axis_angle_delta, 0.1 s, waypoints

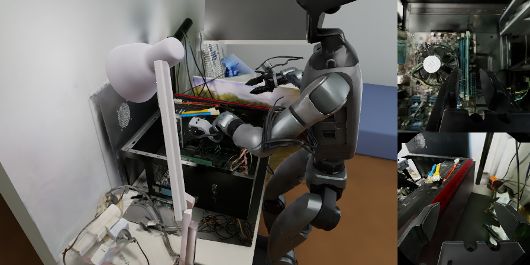R 239 -274 212, 87 39 -30, 39 -92 -6, 82. L 347 48 91, 56 0 -83, 1 -100 1, 29. Camera 83 745 679, 29 -77 -57, -94 -35 0

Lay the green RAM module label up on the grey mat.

left position: 0.7 0.1 -1.9; rotation: 0.87 0.05 0.49 1.4; gripper: 2.6
